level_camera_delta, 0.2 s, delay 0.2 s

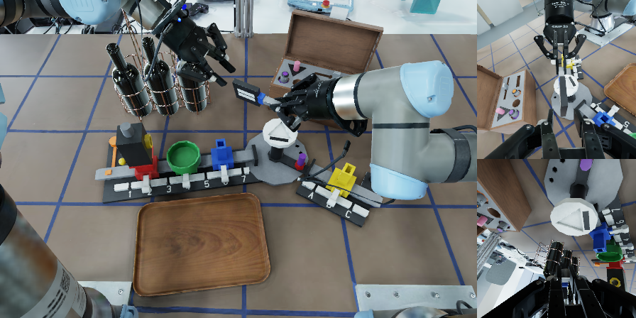R 84 487 455, -57 64 51, -47 26 -84, 15. L -33 454 516, 71 68 -20, -49 26 -83, 35. Camera 702, -1 84 54, 100 1 0

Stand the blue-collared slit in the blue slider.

R500502500499500500485 L519520493499499499499
